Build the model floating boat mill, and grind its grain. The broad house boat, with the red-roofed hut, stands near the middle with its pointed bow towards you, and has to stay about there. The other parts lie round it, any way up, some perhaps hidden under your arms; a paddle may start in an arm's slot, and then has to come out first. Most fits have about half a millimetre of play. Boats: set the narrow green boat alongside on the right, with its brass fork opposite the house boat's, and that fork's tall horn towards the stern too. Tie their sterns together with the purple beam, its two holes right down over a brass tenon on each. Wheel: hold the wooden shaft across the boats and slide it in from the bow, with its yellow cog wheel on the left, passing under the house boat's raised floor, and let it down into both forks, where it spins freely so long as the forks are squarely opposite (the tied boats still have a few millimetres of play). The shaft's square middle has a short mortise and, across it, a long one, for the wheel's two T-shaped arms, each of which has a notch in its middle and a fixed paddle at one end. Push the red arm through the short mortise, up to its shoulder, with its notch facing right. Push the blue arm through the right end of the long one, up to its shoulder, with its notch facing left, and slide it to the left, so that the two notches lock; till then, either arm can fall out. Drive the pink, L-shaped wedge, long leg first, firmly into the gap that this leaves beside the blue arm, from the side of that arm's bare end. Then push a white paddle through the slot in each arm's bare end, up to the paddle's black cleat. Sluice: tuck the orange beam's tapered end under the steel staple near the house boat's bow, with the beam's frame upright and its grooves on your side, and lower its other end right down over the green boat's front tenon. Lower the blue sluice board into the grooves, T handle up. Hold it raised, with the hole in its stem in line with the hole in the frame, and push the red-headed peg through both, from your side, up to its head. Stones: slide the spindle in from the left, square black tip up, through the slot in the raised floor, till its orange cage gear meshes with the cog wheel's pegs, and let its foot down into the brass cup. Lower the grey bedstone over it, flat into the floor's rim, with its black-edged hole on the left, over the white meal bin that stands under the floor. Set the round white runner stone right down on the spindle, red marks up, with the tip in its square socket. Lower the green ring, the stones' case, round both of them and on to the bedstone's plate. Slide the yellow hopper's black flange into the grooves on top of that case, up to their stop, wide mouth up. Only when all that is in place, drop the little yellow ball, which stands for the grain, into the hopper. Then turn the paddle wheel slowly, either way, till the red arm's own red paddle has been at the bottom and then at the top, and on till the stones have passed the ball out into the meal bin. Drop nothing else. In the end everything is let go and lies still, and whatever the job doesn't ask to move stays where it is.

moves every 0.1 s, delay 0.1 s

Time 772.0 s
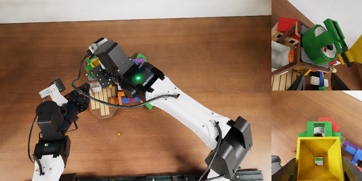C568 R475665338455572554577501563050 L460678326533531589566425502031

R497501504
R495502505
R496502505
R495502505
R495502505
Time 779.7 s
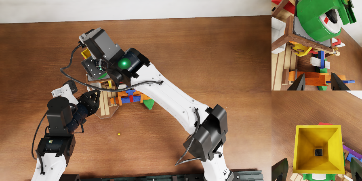C568 R470666344458577549577501564072 L471685320541550576570429510031

R535471492489499506500 L523508482488505514500
R524476495492499506500 L511502491494501510500
R522481491491498508460 L507500490495501511500
R525486486487497507460 L508502485493502512500
R523489482487496506460 L508501487495503511500
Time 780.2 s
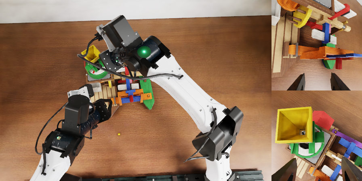C568 R482663343457582538578512562042 L479689312539566564579440514031

R527490483485498507468 L506500486495503512500
R528493478482498508480 L506503481493504514500
R521494480485498507500 L505501486496503511500
R519493483485499508500 L504505489495502512500
R520495482482500509500 L503512485491501514500
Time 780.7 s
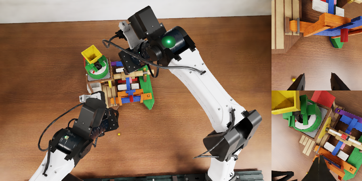C568 R494661337452585521577529557000 L484692303534579551588454512031

R515504498481504509500 L504520483488499516500
R509510516483508509500 L504524485488497516500
R500519526485509507500 L502522488490495515500
R495529531485509505500 L499520490493494514500
R495533532486510503500 L498516492495494513500
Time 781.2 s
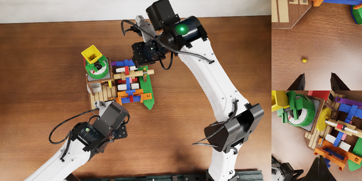C568 R501665342446584507578546542000 L487704294517593532597478514031

R497531531487510503500 L497515493496494513500
R499530531488511503500 L497515494497495513500
R500529529489511503500 L497513496498495512500
R500523521491508503500 L496508498500495509500
R500521517492507503500 L496506502501496506500
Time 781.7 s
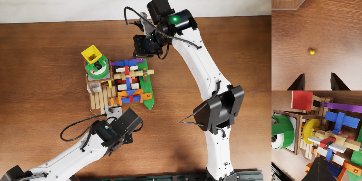C568 R502676353446584503581552527000 L487710290503597524598493516031

R499518515493506503500 L496505503502496504500
R499517515494506502500 L496506503502497504500
R499518513494505502500 L496506503502498504500
R499516511494505502500 L495506501501498504500
R499514510495504502500 L495506501501498504500
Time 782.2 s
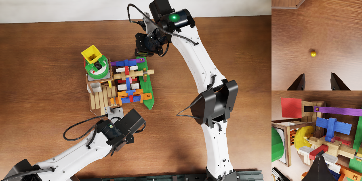C568 R503682358445583501582554518000 L488713290500597524598496518031

R499512509496504502500 L495506500501498504500
R499512508496503501500 L495506500501498504500
R499512509496503501500 L494506500501498504500
R499514509496503501500 L494507500501498504500
R499512505496503501500 L494506499501498504500
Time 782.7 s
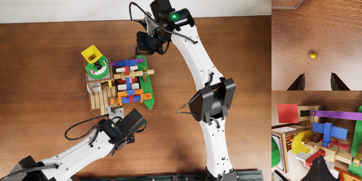C568 R503685361444583501582555515000 L488714290499597524598497518031

R498509503496502501500 L493505498501498504500
R498507502497502501500 L493504498501498503500
R497507503497502501500 L493504498501498503500
R498508502497502501500 L492504498501498503500
R498508502497501501500 L492504498501498504500
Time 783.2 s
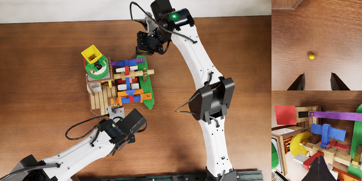C568 R503686361444583501582555513000 L488714291499597524598497518031

R498508502497501501500 L492504498500498504500
R498507502497501501500 L492504498500498503500
R498508502497501501500 L492504498500498503500
R498508502497501501500 L492504498500498504500
R498508502497501501500 L492504497500498503500
R498508502497501501500 L492504498500498503500
R498508502497501501500 L492504498500498503500
R498508502497501501500 L492504498500498503500
R498508502497501500500 L492504497500498503500
R499507501 L492504497500498503500
R499503501 L493504498501498503500
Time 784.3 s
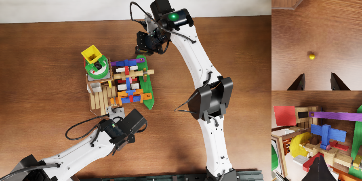C568 R503687361444583499582556512000 L488714291499597524598497518031

L493503498501498503500
L493503498501499503500
L494503498500499503500
R500502500 L494503498500499503500
R500502500 L494503498501499503500
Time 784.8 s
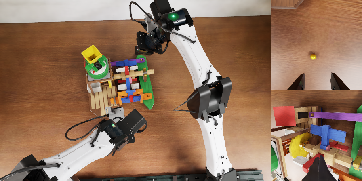C568 R503687362444583499582556511000 L488715291498597524598497518031

L494503498501499503500
L494503498500499503500
L494503498
L494511501
L493517502
L491519501499499503500
L490518500499499504500
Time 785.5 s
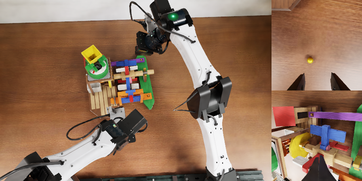C568 R503687362444583499582556511000 L488718291499597525598497518031

L491515501499499503500
L491514500499499503500
L491510499499500503500
L491510499499500503500
L492511500499500503500
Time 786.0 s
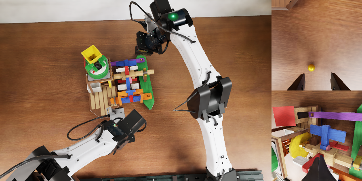C568 R503687362444583499582556511000 L488721293498597525598497519031

L491513499499499503500
L491513499499499503500
L492510498499500503500
L492507498499500503500
L492505497499500503500
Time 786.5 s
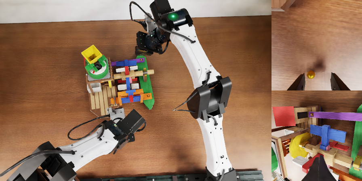C568 R503687362444583499582556511000 L488724293498597525598497519031

L492504498499499503500
L492504498499499503500
L492504498
L492504498
L493504498
L493504498
L493504498
L493504498
L493504498
L493503498
L493503498
L493503498
L493503498
L494502498
L494502498
L494502499
L495502499
L495502499
L495501499
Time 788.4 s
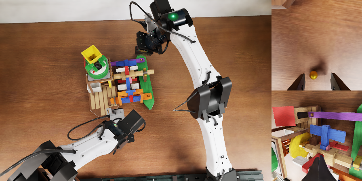C568 R503687362444583499582556511000 L487725293497597524598498519031

L495501499
L495501499
L495501499
L495501499
L496501500
L498501500
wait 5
L499503500
L498505500
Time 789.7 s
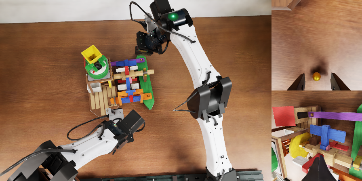C568 R503687362444583499582556511000 L486725293496597524598499519031

L498504500
L500502502
L502500503501501499468
L502500503501501499468
L502500503501501499490
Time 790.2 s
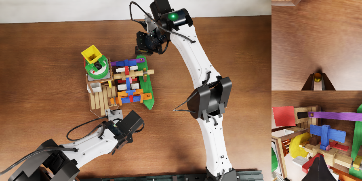C568 R503687362444583499582556511000 L485726292495597524598501519009

L502500502501500499492
L502500502501500499492
L502500502501500499492
L502499502
L502499502
L502500502
L502499502
L502499502
L502500502
L502500502
L502499502
L502499502
L502499502
L502500502
L502499502
L502500502
L502500502
L502500502
L501500501
hold
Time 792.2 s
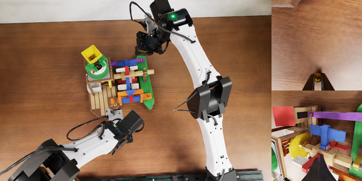C568 R503688362444583499582556511000 L485726293495597524598500519008

hold
hold
L500489500
L499479500
L501468502
L508459509504500496492
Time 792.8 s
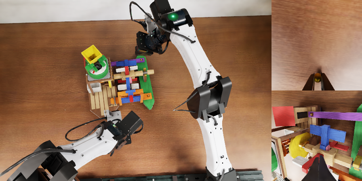C568 R503688362444583499582556511000 L483725290492597521598504519008

L508451514505502495492
L504448515505503494492
L499441519507506493492
L496436522507508492492
L493432525508511493492
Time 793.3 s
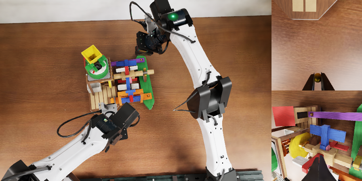C568 R503688362444583499582556511000 L480708293493597523598502519008

L492432526508513493492
L489432522509514495492
L486431519509515495492
L483430514510515496492
L481431510511515497492
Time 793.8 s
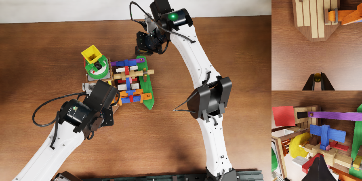C568 R503688362444583499582556511000 L471684301498595530599498510008

L485435511511515498492
L488438514511514499492
L497450524509512499492
L504462533506510499492
L507474533503508499492
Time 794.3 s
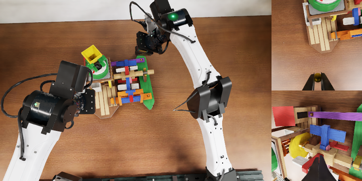C568 R503688362444583499582556511000 L463661311502591542600499498008

L508479534503507499492
L508478536504506498492
L508478539504505498492
L508482541503504498492
L507485541503504498492
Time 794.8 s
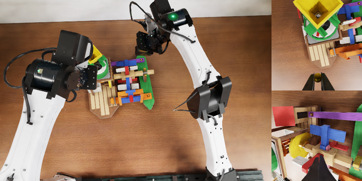C568 R503688362444583499582556511000 L464656325502590543600500495008

L506487540503504498492
L505488526503504498492
L505491522503504498492
L505492521503503498492
L504494523503503498492
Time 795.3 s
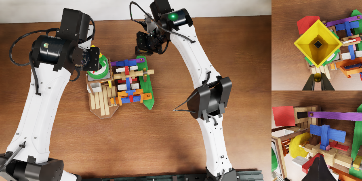C568 R503688362444583499582556511000 L465656339502590544600501493008

L504495521503503498492
L504493516504503497492
L505493512504503497492
L505495509504502497492
L506498508503502497492
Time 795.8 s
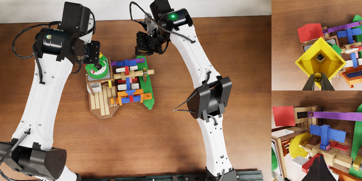C568 R503688362444583499582556511000 L465657344502590544600502492008

L505502506502502497492
L504507504500502498492
L504508502499502498492
L504505502500502498492
L504503501500502498492
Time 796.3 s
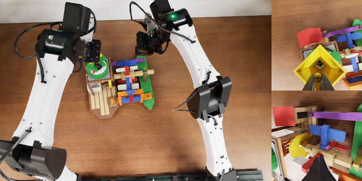C568 R503688362444583499582556511000 L465659347502589546600502492008

L504501500500502498492
L503499500500502498492
L503499500500502498492
L504498501500502498492
L504498501500502498492
L504498501500502498492
L504498500500502498492
L504498501500502498492
L504498500500502498492
L504498500500502498492
L504498500500502498492
L504498500500502498492
L504498501500502498492
L504498501
L503498501
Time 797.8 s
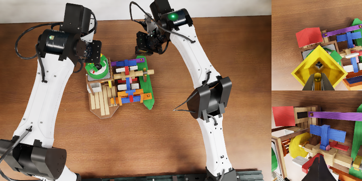C568 R503688362444583499582556511000 L465660347503589546600501491008

L502497501
L502497501
L502497501
L502497501
L502497501
L502497501
L501497501
L501496501
L500496501
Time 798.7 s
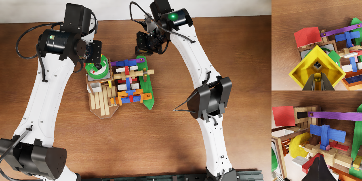C568 R503688362444583499582556511000 L466660347504589545600500490008

L500496501
L500497501
L500497500
L500497500501500499514
L500497500501500499514
L500497500501500500511
L500497500
L500497500
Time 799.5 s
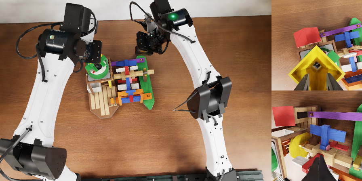C568 R503688362444583499582556511000 L466660347505589545599500490021

L499497501
L500497500
L500497500
L500497500
L500497500
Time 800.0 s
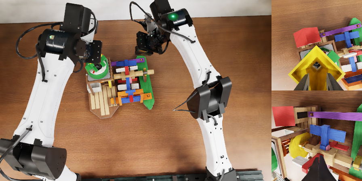C568 R503688362444583499582556511000 L466660347505589545599500490021

L500497500
L500497500
L500497500
L500497500
L500497500
L500497500
L500497500
L500497500
L500498500
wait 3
R495506498 L499489497
R489512497 L498480494
R487514495 L493477492
R486506494 L487481491
R487496489503499501500 L475494486
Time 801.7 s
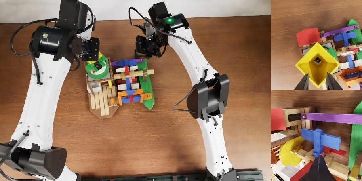C568 R502697362444583497583556508000 L464653345504589546599500490021

R491487486504499502500 L467501483
R494477488505499502500 L472505481
R495471491506499502500 L477515481
R494472492506499502500 L481526482498503500500
R494476492506499502500 L481531482497502500500
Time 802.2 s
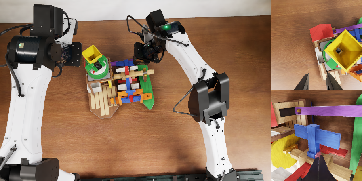C568 R501700358444583496583556507000 L452654339503587548600501492021

R493478494505499502500 L487531484497502499500
R493477496505499502500 L493528487497502499500
R494476497505499502500 L496525488497502499500
R494476497505499502500 L497522490
R494477497505499502500 L498519491
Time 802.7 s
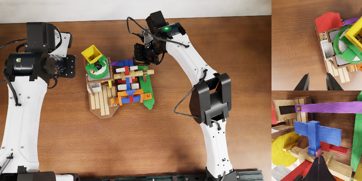C568 R501700357444583496583556507000 L447662336503588547600501491021

R493476497506499502500 L499517492
R493476497506499502500 L499516492
R493475498506499502500 L498515492
R494475498506499502500 L498515492
R494475498506499502500 L498514492
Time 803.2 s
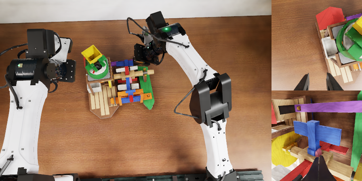C568 R501701357444583496583556507000 L446666335503588547600501490021

R493475498506499502500 L499512493
R493476498506499502500 L500510494
R494476498506499502500 L501508495
R494476498505499502500 L501508494
R494475498505499502500 L501507494
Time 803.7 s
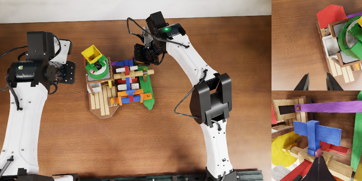C568 R501701357444583496583556507000 L446668334503588547600501490021

R493475498506499502500 L501507495
R493475498506499502500 L501507495
R493475498506499502500 L501507495
R493475498505498502500 L501508495
R494476498505498502500 L501508495
R493475498506498502500 L500506496
R493475499506499502500 L500505497
R493475499506499502500 L500504497
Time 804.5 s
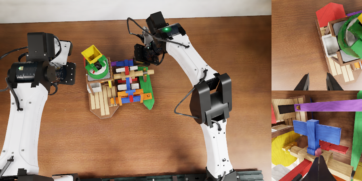C568 R501701357444583496583556506000 L446669334504589546600501490021

R493475499506499502500 L500504497
R493475499506498502500 L500504497
R493475499506498502500 L500504497
R493475499506498502500 L500504497
R493475499506499502500 L500504497
R493475499506499502500 L500503498
R494477500506499502500
R495480500505499501500
R496482500505499501500
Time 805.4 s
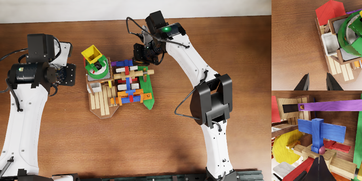C568 R500699356444583497582556508000 L446670333504589546600500490021

R496482501505499501500
R496483501504499501500
R496483501504499501500
R497485501504499501500
R497488502504499501500
R497491501503499501500
R498494501502499501500
R498496501
R498496501
R498496500
R498496500
R498496500
R498496500
R498496500
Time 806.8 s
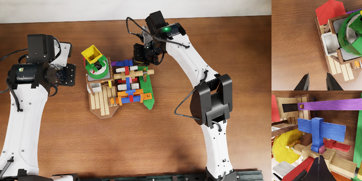C568 R500699356444583496583556507000 L446670333504589546600500490021

R498496499
R499496499
R499495499
R499495500
R499495500
R499495500
R499495500
R499495500
R499495500
R499495500
R499495500
R499495500
R499495500
R499495500
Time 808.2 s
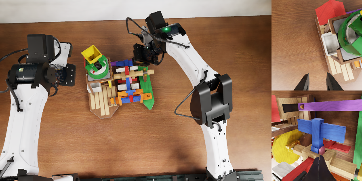C568 R500699356444583496582556508000 L446670333504589546600500490021

R499496500
R499496500
R499497500
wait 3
R498497498
R498495496
R498493494
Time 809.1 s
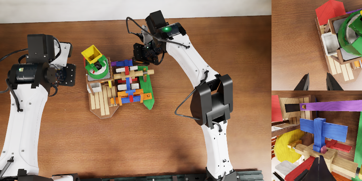C568 R500698356444582497582556509000 L446670333504589546600500490021

R498494493501500500500
R499498493
R500502493
R500503493500501500500
R500502492
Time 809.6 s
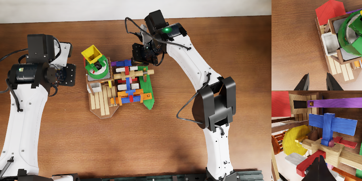C568 R499694354443582499581557512000 L446670333504589546600500490021

R501501490
R501502490
R502504491
R502506491498502499500
R503506491498502498500
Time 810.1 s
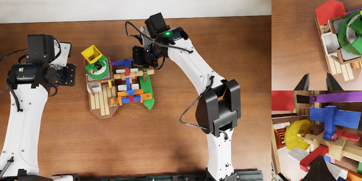C568 R499693351442581500581558514000 L446670333504589546600500490021

R503506491498502498500
R503506492498502499500
R503507492498503498500
R503508491498503498500
R503508491498503498500
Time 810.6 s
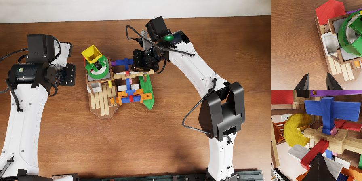C568 R499693347442581500580558514000 L446670333504589546600500490021

R503509491498502498500
R504509493497502498500
R504510493497503498500
R504511492498503498500
R503510491498503498500
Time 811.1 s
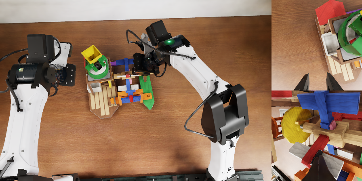C568 R500694344442581499580558514000 L446670333504589546600500490021

R503510492498502498500
R503511492498502498500
R504512493498502498500
R504513493498503498500
R504513493498503498500
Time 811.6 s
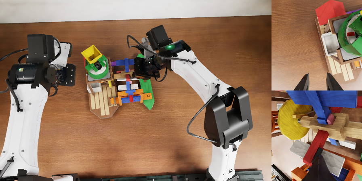C568 R500696341441581500580558514000 L446670333504589546600500490021

R504513493497503497500
R504513493497502497500
R503514494498502498500
R503514494498503498500
R504514494498503497500
